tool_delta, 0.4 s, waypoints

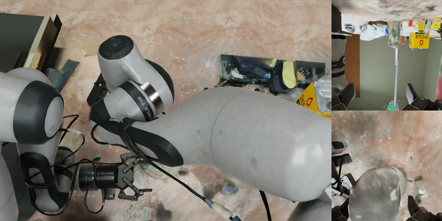R -99 754 320, -1 100 -1, 32 1 95, 89. L -43 852 166, 100 0 3, -3 3 100, 89. Camera 1084, 0 91 42, 100 0 0

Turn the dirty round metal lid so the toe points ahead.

R509533503499499517500 L500500500500500500501
